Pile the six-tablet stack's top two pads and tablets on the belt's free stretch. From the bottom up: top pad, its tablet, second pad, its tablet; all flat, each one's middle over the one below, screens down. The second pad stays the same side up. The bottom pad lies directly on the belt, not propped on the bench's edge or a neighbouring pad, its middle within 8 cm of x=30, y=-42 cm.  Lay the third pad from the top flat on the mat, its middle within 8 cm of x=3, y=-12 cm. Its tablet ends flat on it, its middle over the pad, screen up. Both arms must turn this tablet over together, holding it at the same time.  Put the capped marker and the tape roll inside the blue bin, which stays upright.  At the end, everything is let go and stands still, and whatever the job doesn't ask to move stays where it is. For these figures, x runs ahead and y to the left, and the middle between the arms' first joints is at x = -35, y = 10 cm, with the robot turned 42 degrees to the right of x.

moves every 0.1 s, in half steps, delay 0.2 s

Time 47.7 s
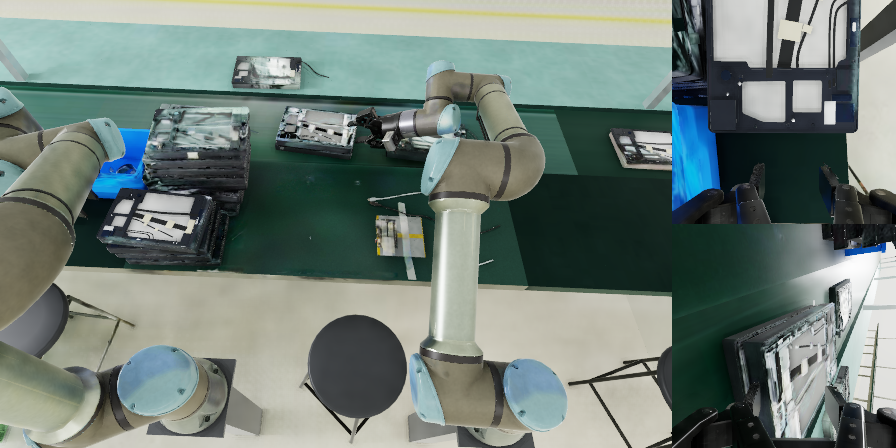C558 R518713470419550531454413518059 L355693381500600500490500401049

hold
R513484487
R526468474502500502500
R523432444505500512500
R511408425508500523500
R475414397508498525500
R448438385508496523500
R419472378507492517500
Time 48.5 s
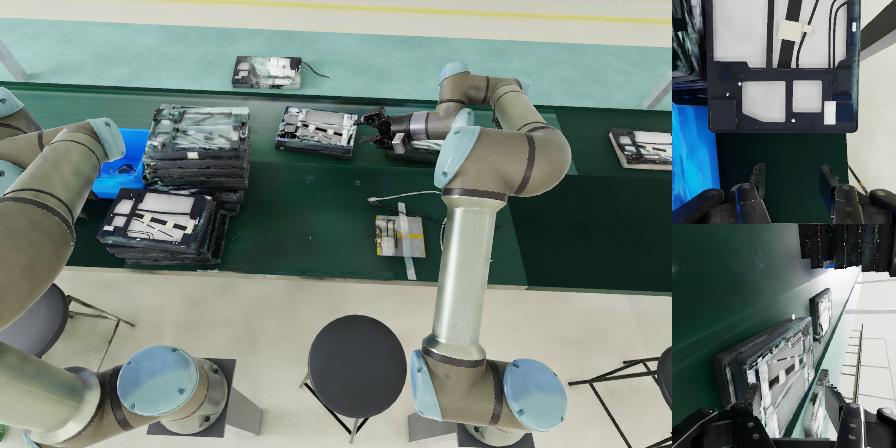C558 R520699458414540533463408515059 L355693381500600500490500401049

R406488381505492516500
R400500383505490514500
R400500383503492514500
R400500381505490512495
R400500383503492512495
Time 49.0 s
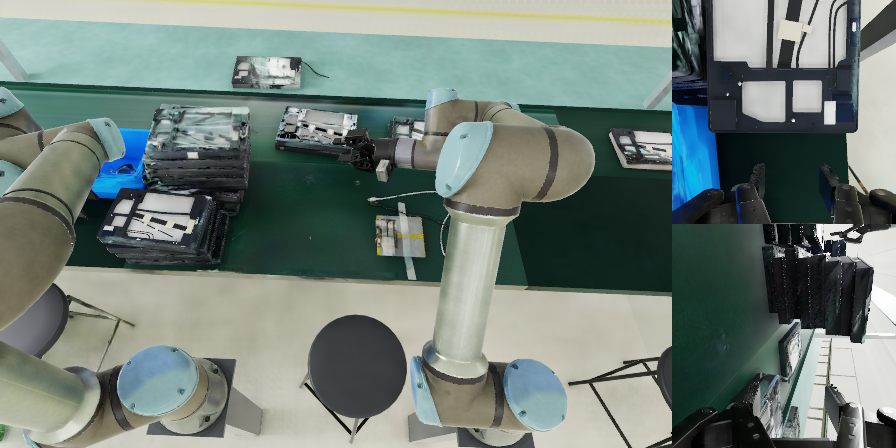C558 R500696431408527529474404509059 L355693381500600500490500401049

R402500383505490514494
R400500383503492514500
R400502383503490514500
R400502383503492512500
R396504388503490512500
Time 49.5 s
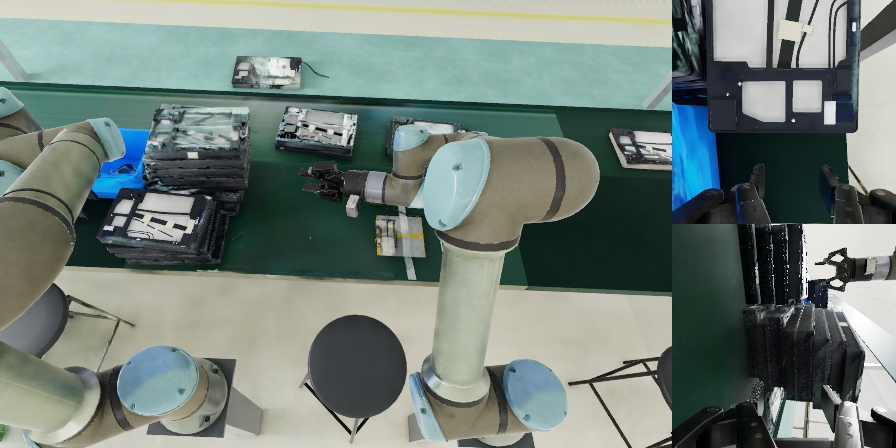C558 R478696404404516523484401504053 L355693381500600500490500401049

R391504392503492512500
R380506407503490512500
R373508416503490512500
R367514444501490512500
R365518460501490510500
